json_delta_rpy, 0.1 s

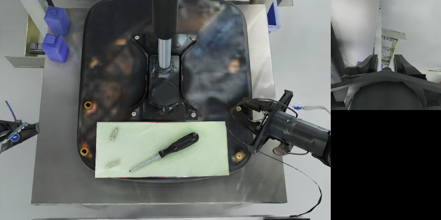R 288 -178 88, 53 73 -43, 81 -59 -1, 23. L 243 338 130, 48 9 -87, -18 98 0, 24. Camera 27 3 919, 30 0 -95, -2 -100 0

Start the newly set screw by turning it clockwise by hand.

{"right": {"position": {"x": 0.2, "y": -0.2, "z": 2.4}, "grip": 0.29}, "left": {"grip": 0.29}}
